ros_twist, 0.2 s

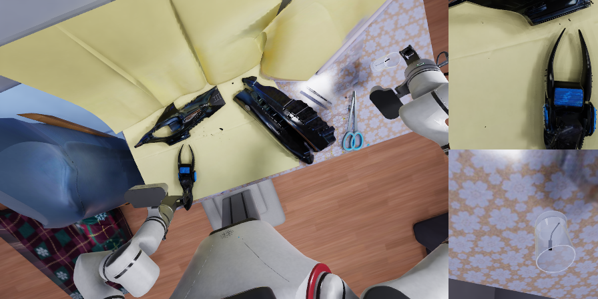R 333 -690 132, 28 -61 -74, 91 42 0, 12. L 179 146 110, 0 0 -100, -29 -96 0, 63. Camera 368 -109 749, -16 6 -99, -37 -93 0

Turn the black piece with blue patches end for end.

right_twist: {linear: {x: 0.000, y: 0.000, z: 0.000}, angular: {x: 0.00, y: 0.00, z: 0.00}}
right_gripper: {position: 0.013}
left_twist: {linear: {x: -0.016, y: -0.031, z: -0.051}, angular: {x: 0.00, y: -0.01, z: -0.01}}
left_gripper: {position: 0.063}
